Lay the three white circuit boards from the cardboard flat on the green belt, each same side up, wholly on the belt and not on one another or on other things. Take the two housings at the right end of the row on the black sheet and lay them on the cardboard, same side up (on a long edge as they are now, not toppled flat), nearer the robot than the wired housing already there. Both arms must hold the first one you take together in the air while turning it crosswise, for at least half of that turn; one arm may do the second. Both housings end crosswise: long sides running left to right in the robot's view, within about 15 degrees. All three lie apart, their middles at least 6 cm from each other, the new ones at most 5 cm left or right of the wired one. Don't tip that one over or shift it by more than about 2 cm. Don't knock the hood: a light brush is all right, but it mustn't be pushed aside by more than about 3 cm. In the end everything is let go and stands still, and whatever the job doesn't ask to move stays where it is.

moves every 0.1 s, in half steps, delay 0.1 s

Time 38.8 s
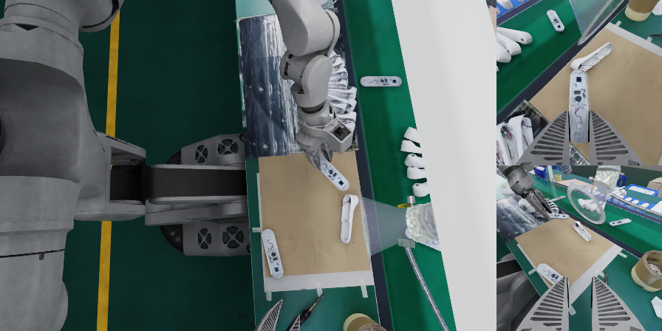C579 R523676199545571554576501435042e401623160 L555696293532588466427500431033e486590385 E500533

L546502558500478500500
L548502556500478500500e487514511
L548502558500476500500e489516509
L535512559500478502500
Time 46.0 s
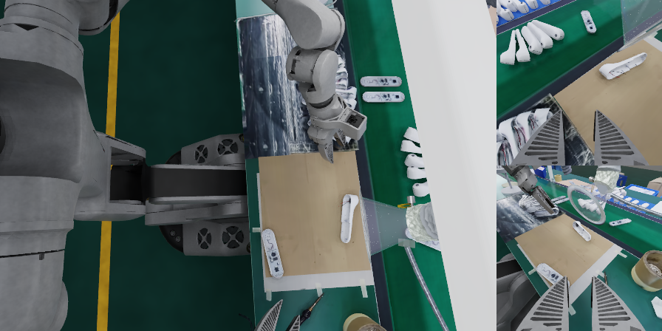C579 R523676199545571554576501435042e401623160 L563696300539588473443500418055e483601385 E500533

L455500440500520500500
L453500440500520502500
L455500438500518500500
L457498438500518500500
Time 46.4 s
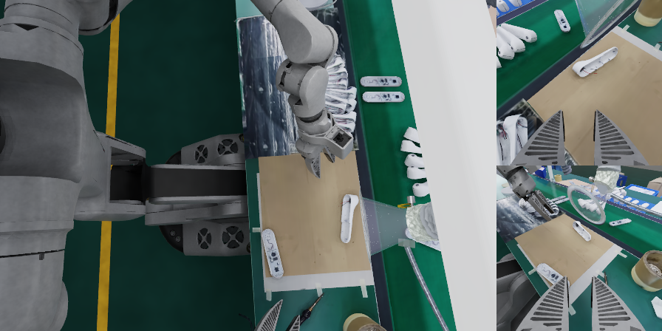C579 R523676199545571554576501435042e401623160 L553697287534588467431500427055e486603382 E500533

L459498441500520500500e522488480
L459498441500520500500e522484478
L467488439500518496500
L463490439500518498500
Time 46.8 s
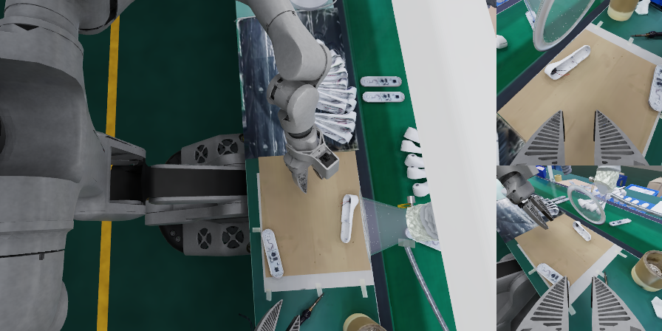C579 R523676199545571554576501435042e401623160 L544698275529588463423499437055e490602378 E500533

L459494441500520498500
L459496441500520500500
L457500438500520500500e523488468
L461500441500520500500e525484466
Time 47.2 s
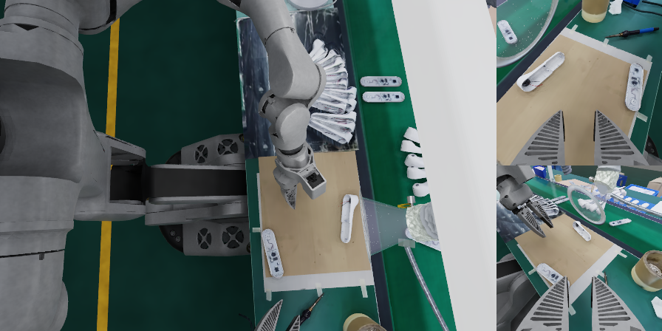C579 R523676199545571554576501435042e401623160 L536698264524588460415500447055e493603372 E500533

L467494439498518498500
L465498441498518498500
L459504441500518500500
L456506442500518500500e522488456
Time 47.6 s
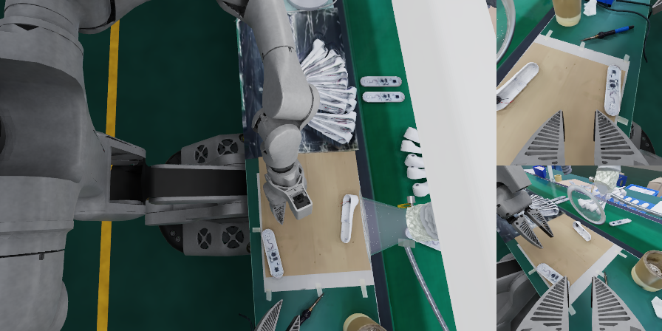C579 R523676199545571554576501435042e401623160 L528698252519588457409500459055e497602365 E500533

L475502464500512498500e516480471
L487494467498510498500
L483496465500512498500
L477502464500512500500
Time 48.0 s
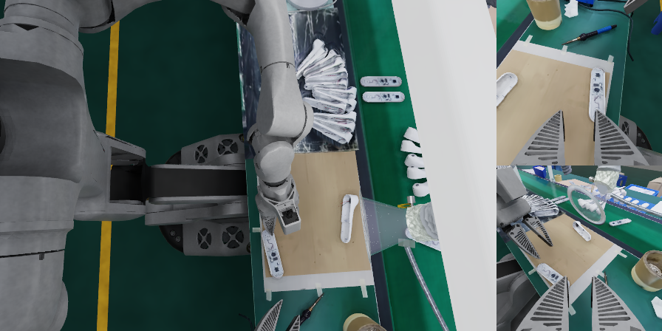C579 R523676199545571554576501435042e401623160 L523699245516588455406500466055e500600359 E500533

L486500479500506500500
L489502485500504500500
L487502485500506500500e510482481
L485502483500506500500e510478481
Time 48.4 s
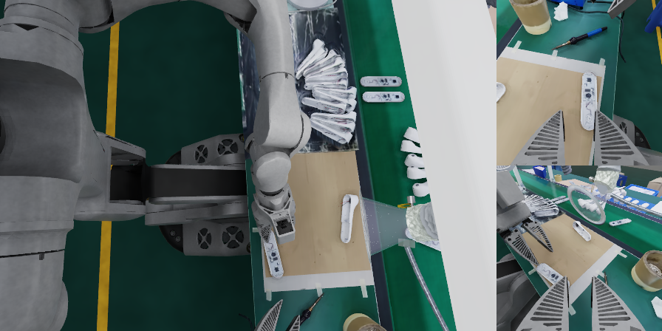C579 R523676199545571554576501435042e401623160 L520699240514588454404500471055e501600355 E500533

L497494482500504498500
L495496486
L491500489500504500500
L491500493
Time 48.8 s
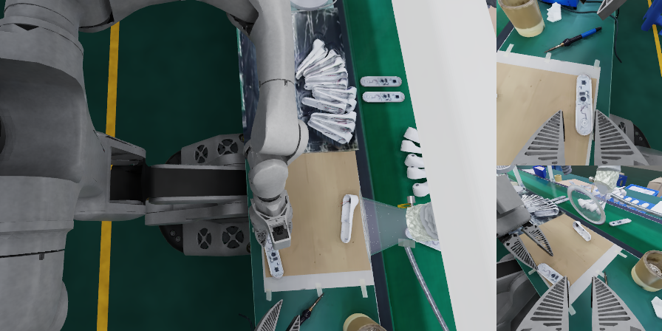C579 R523676199545571554576501435042e401623160 L518700237512588454403500475055e503598352 E500533

L494500494
L495500492500504500500
L494500494e505486490
Le504486494
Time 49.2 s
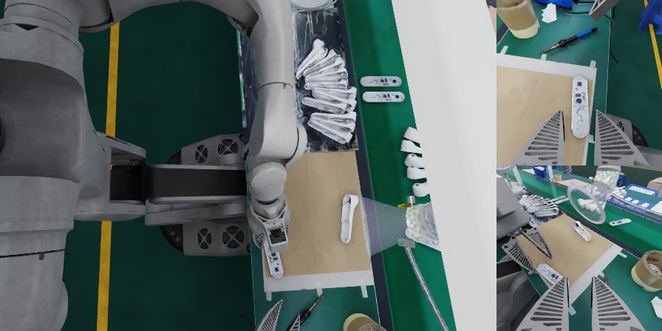C579 R523676199545571554576501435042e401623160 L516701235511588454403500477055e503598350 E500533

L502494498
L498496500
L496498500
hold
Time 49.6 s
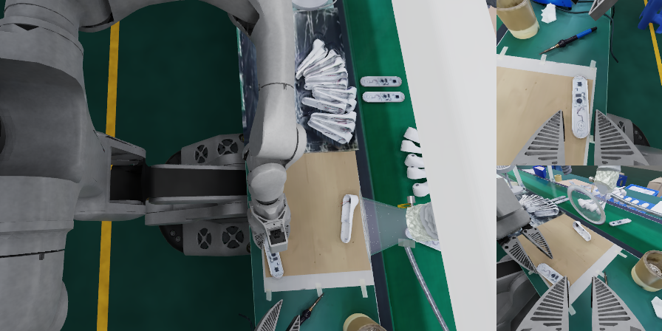C579 R523676199545571554576501435042e401623160 L516700235511588454403501478055e503596350 E500533

hold
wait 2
L500520494
L499542490500498500500
L496544494
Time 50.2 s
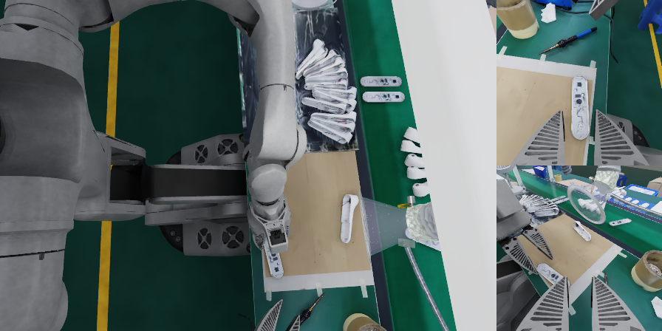C579 R523676199545571554576501435042e401623160 L516702234511588454403500477055e503597349 E500533

L498532498
L502522500
L500518500
L500512500
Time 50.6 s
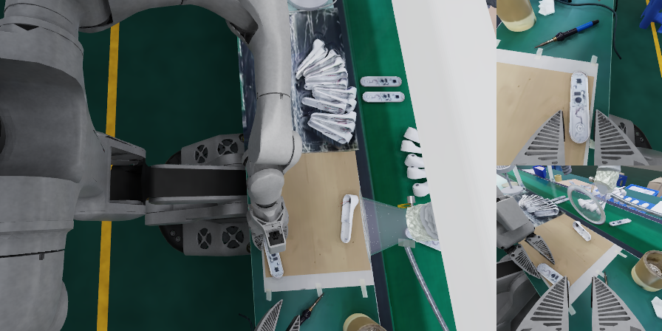C579 R523676199545571554576501435042e401623160 L516707234511588454403500476055e503600348 E500533

L500510500
L500508500500500500495
L500506502500500500495
L500506502500500500494
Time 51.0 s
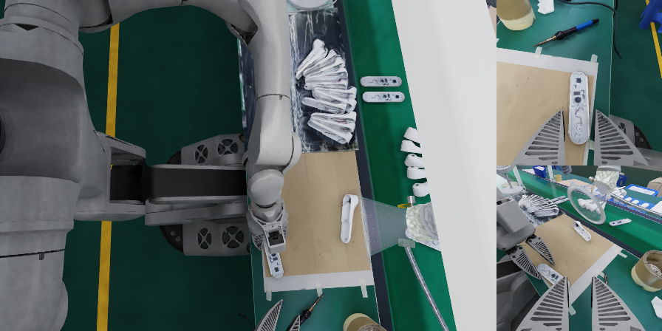C579 R523676199545571554576501435042e401623160 L515708233511588454403500476053e503601348 E500533

L502506502500500498494
L500506502500500498494
L500502500500500500494
L500502500500500500494
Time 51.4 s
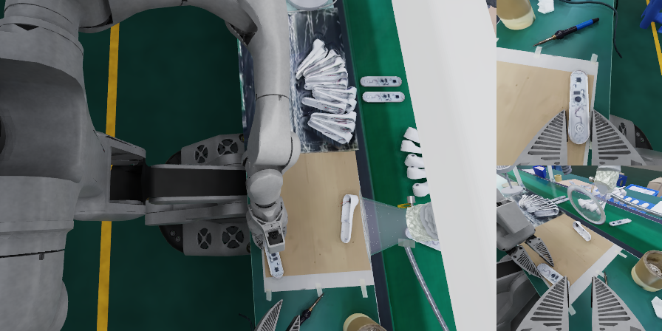C579 R523676199545571554576501435042e401623160 L515709234511588454403500476044e503601348 E500533

L502500500500500500494
L502500500500500500494
L500500500500500500494
L500500500500500500494
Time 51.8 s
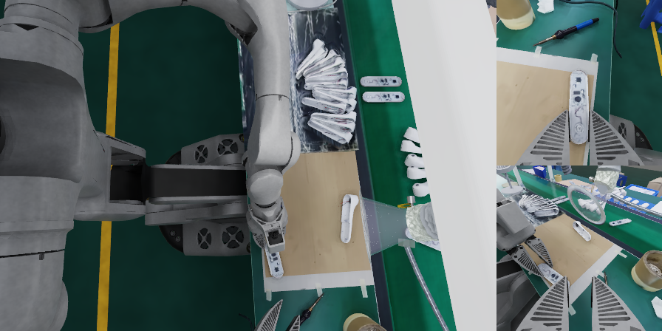C579 R523676199545571554576501435042e401623160 L515709234511588454403500476034e503601348 E500533

L500500500500500500495
L500500500500500500495
L500476500500500500507
L500452500
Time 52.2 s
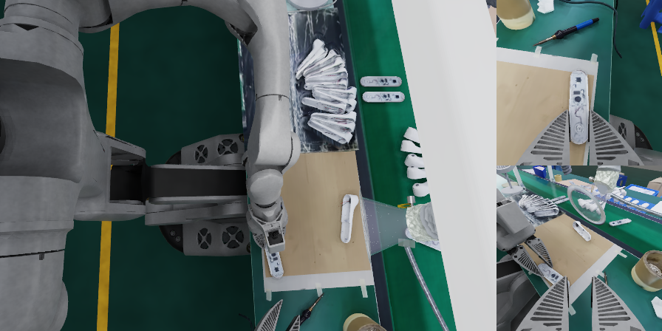C579 R523676199545571554576501435042e401623160 L515708234511588454403500476033e503600348 E500533

L500438500
L502438502
L502462502
L502486502
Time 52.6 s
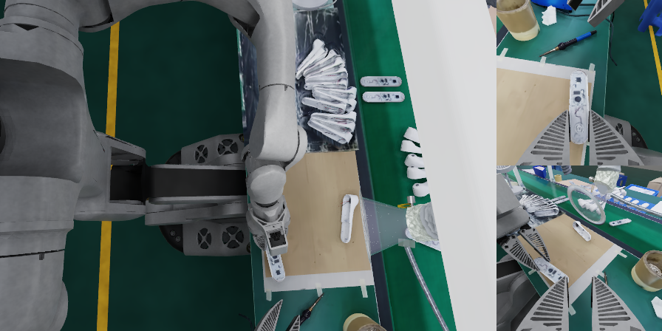C579 R523676199545571554576501435042e401623160 L516698233511588453403500476033e503596349 E500533

L496498504
L496498502
hold
hold
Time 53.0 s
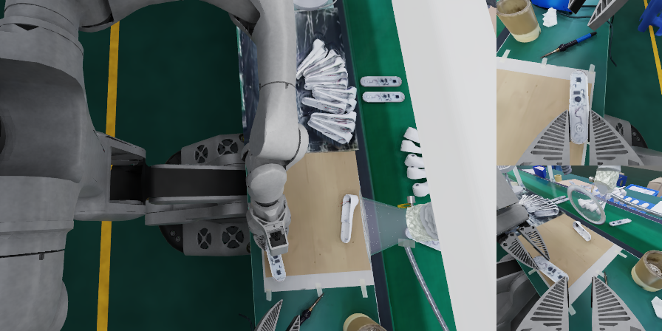C579 R523676199545571554576501435042e401623160 L516697234511588454403500476033e504595349 E500533

hold
L518498522500492500500
L537496543500484500500
L546496556500480500500
L546498556500480500500
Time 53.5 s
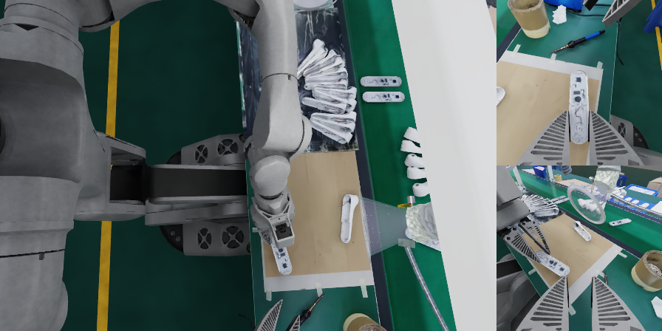C579 R523676199545571554576501435042e401623160 L519697238514588455404500472033e503595353 E500533

L546498556500480500500
L546498554500480500500
L546500554500480500500
L544500554498480502500
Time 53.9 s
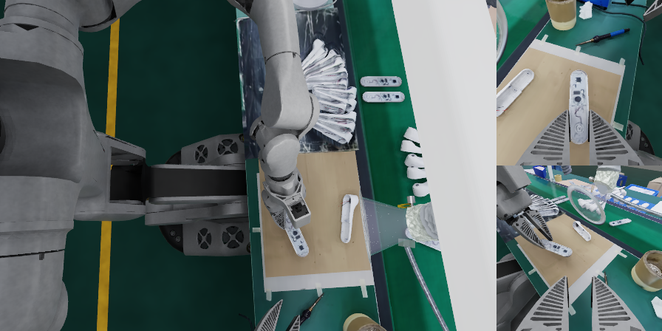C579 R523676199545571554576501435042e401623160 L529696250521588458410501457033e500594362 E500533

L544500556498480502500
L544500556500480500500
L544500556500480500500e481512533
L544500554498480500500e481514533
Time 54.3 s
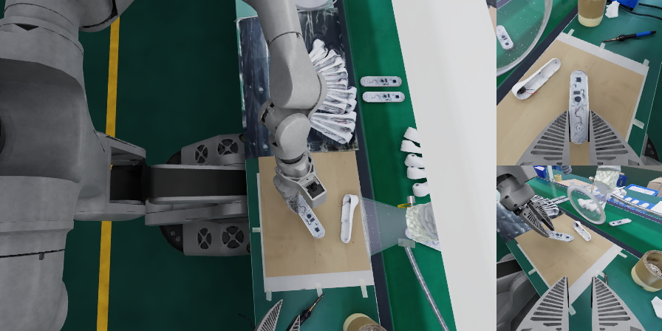C579 R523676199545571554576501435042e401623160 L539695261527588460416501445033e497593369 E500533

L539510559500480502500
L541508559500480502500
L548504558500478502500
L546504558500478502500
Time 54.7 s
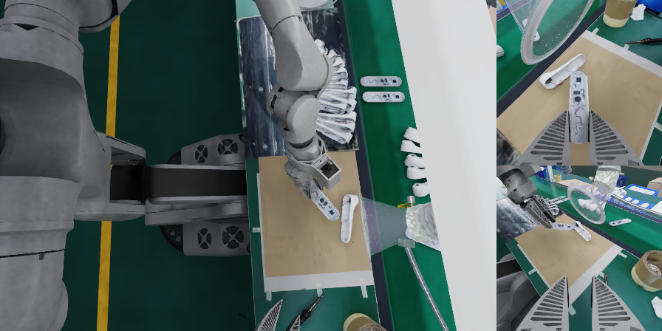C579 R523676199545571554576501435042e401623160 L547695272531588464424500435033e494594375 E500533

L548502556500480500500
L548502556500480500500e484512521
L548504558500478500500e484514519
L537514559500480502500
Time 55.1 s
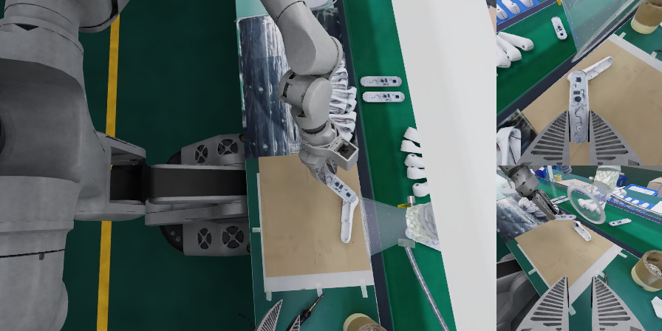C579 R523676199545571554576501435042e401623160 L557694283536588469434501425033e491594378 E500533

L540510557500480502500
L546504558500480500500
L546502558500480500500
L546502558498478500500
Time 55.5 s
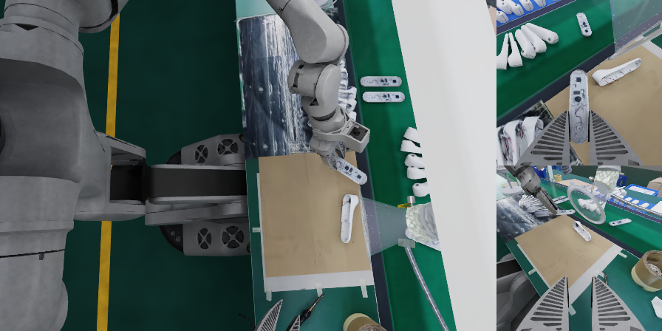C579 R523676199545571554576501435042e401623160 L564696293539588474443501418033e489595380 E500533

L548502558498478500500
L546504558500480500500
L546504558500480500500
L548502556500480500500
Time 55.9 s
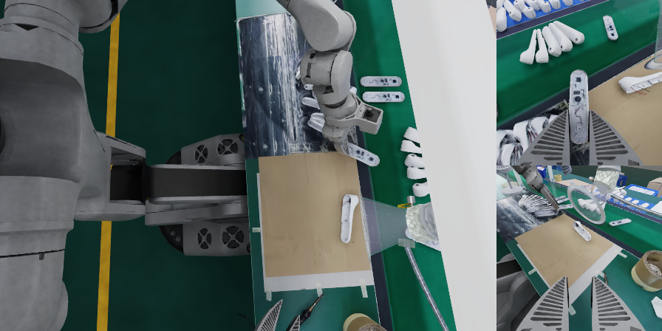C579 R523676199545571554576501435042e401623160 L574696305543588480457500410033e488594382 E500533

L548500558500478500500
L548498556500480500500
L548498554500480500500
L548498552498480500500e504508494
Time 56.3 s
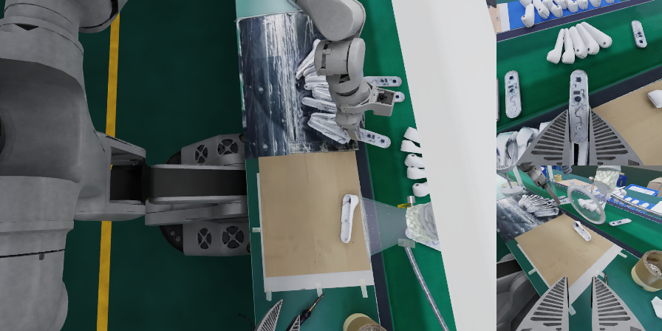C579 R523676199545571554576501435042e401623160 L583697317545588486470500405033e488594381 E500533

L548500554498480500500e505510492
L540512557502480500500
L543510560502480500500
L548504556500480500500
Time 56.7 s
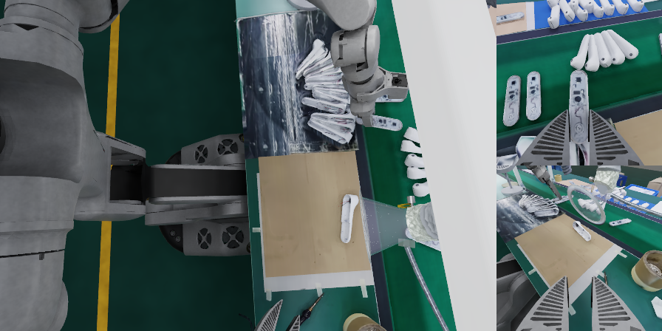C579 R523676199545571554576501435042e401623160 L592696328546588492483500401033e490594380 E500533

L550504554500480500500
L550506552500480498500
L545526542500484498500
L538542529502490498500
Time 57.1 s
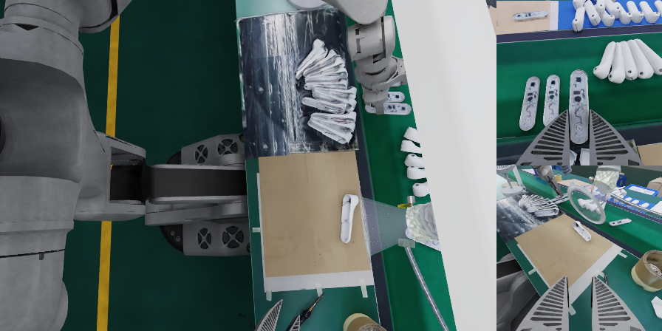C579 R523676199545571554576501435042e401623160 L601698338547588498497499400033e493594376 E500533

L523534516
L512534505
L510538503
L508538503
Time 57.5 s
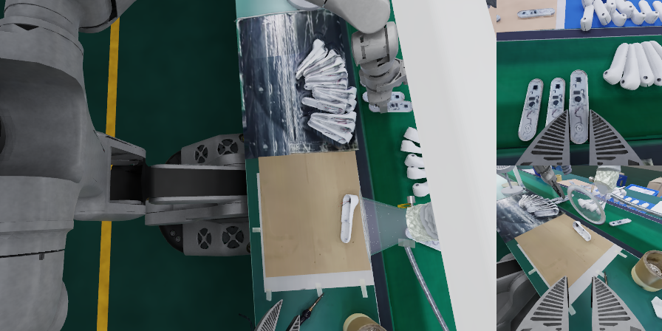C579 R523676199545571554576501435042e401623160 L605703341548588500500500400033e495596371 E500533

L506532502
L506524502
L502522502
L502520502
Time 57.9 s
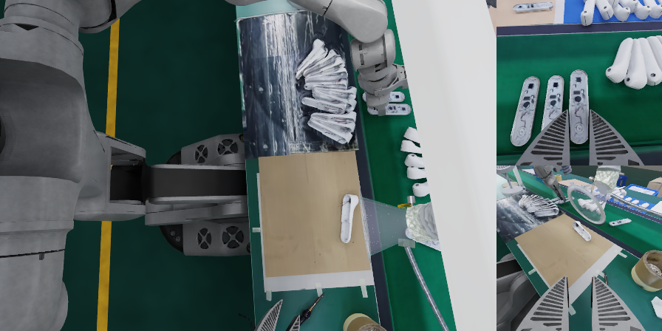C579 R523676199545571554576501435042e401623160 L607709341547588500500500400033e497598368 E500533

L500520504
L500516504
L500514504
L500514504
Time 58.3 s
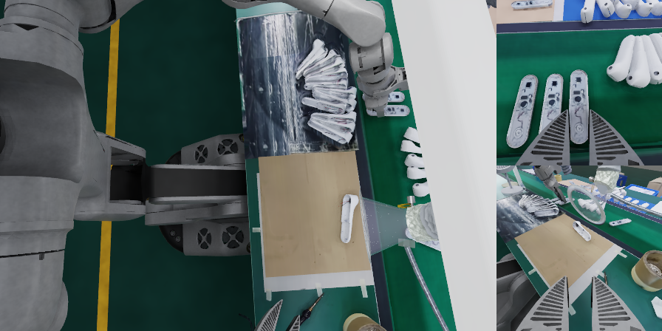C579 R523676199545571554576501435042e401623160 L607711341547588500500500400033e497599367 E500533

L500514504
L500512504
L500510502500500500515
L500508502500500500515
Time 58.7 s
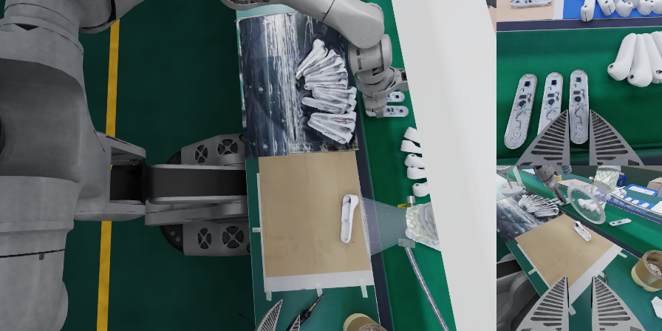C579 R523676199545571554576501435042e401623160 L607712341547588500500500400033e497599367 E500533

L500506504502500500510
L500506504
L500506506
L500504504
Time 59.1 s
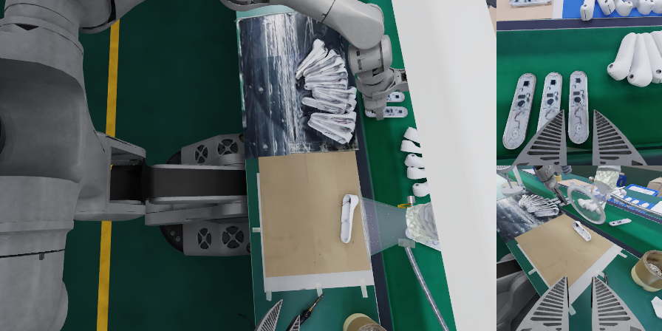C579 R523676199545571554576501435042e401623160 L607713341547588500500500400047e497599366 E500533

hold
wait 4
R504502528496488500500 L496474502
R508506557492474499500 L492446501
R510506571490466497500 L490428495
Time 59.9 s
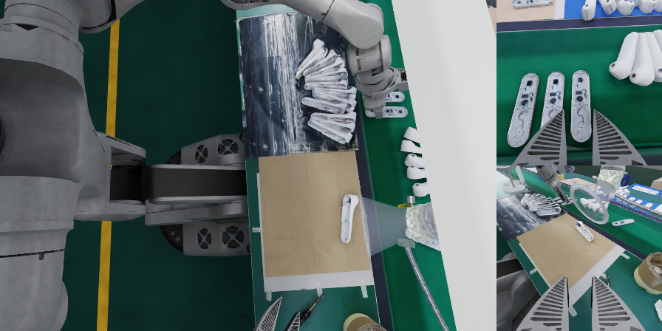C579 R523677200544572554578500437042e402623160 L606713342547588501500501400047e497599367 E500533

R515504569488464497500 L488428497
R515504569488464497500 L475436490498506500517
R517504570488466497500 L463442485498510498517
R517504568490466497500 L452464478496516496510e457504559
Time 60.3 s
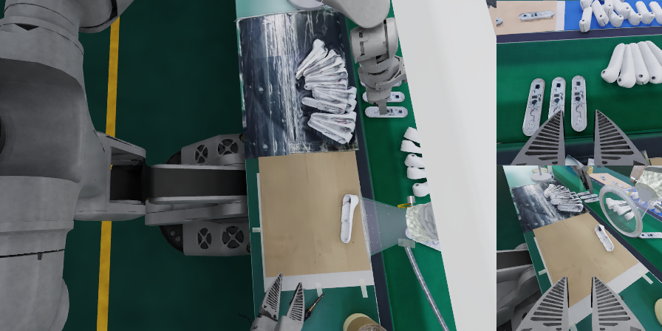C579 R524678215531575558590496457042e414619155 L603700341547588500499501400054e494595374 E500533

R517504568490466495500 L442484473496520496500
R517502570490464495500 L430506474498520498500
R514502571490464497500 L434504475498520496500
R516500572488466497500 L438500473498520494500
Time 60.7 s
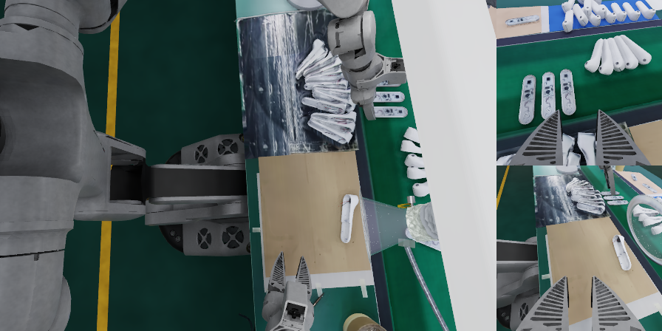C579 R526681230516579559598493483042e432613152 L591695335550586492485499401063e484596385 E500533

R516500572488466497500 L436500473498520494500
R527490568491464493500 L436500473498522496500
R542476580491460489500e619584539 L436500473498522496500
R553472594487452487500e641608563 L438498473498520496500
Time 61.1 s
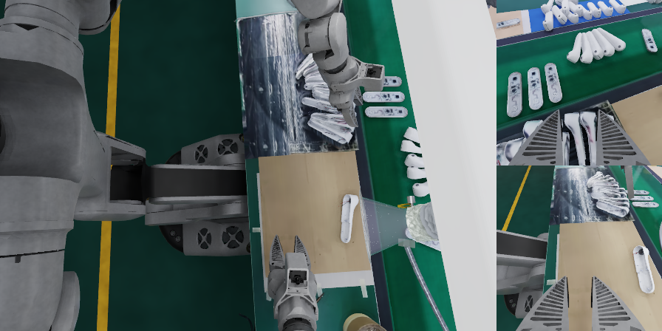C579 R524686239503583556600496500042e446611153 L579695329551584483470499405063e476596393 E500533

R557468621487444487500e666610585 L436500471498520496500
R557464641487440487500e683588595 L442500473498518496500e458508523
R552456626489448485500e660548579 L467500485498510498500e473508514
R551454616489450485500e653518574 L463510489500510500500
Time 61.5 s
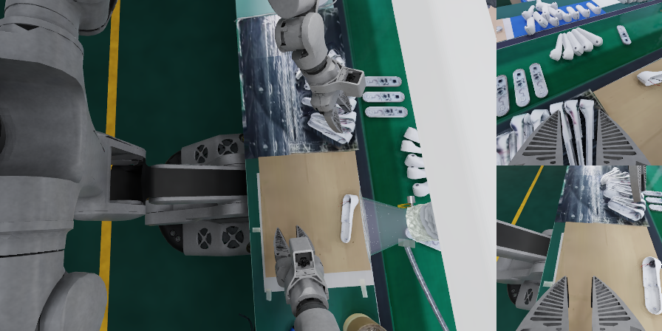C579 R525689247494585553599497516042e457622159 L569694324552582476459500409063e468596398 E500533

R551456592489458485500e630490560 L465502485500512498500
R546458558493476485500e584476535 L475500488500508500500
R541462535499488488500 L488500497
R518488524498490496500 L494500498
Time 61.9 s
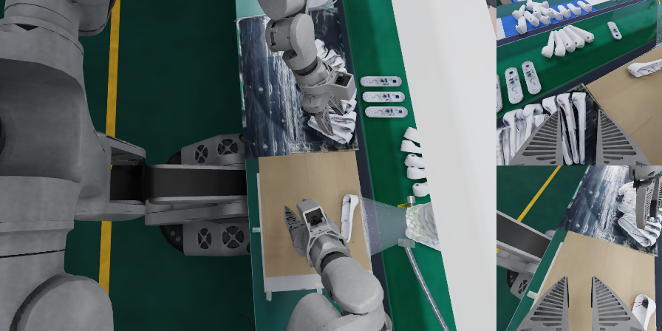C579 R531685261488588546593493537042e476623168 L564695322551582474454500411063e465597399 E500533

R508498523498488498500 L496500498
R513494519498490496500 L496500498
R511494515498492496500 L496500498
R509494513498494498500e522476504
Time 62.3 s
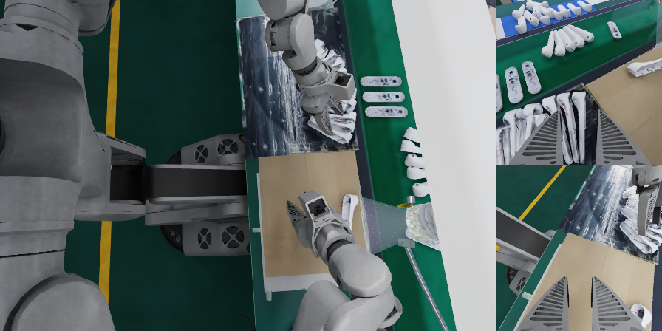C579 R532685265486589544590493543042e481622171 L564695322551582474454500411063e465597399 E500533

R507496511498494498500e522474504
R515488511498494496500
R509492513
R505498510
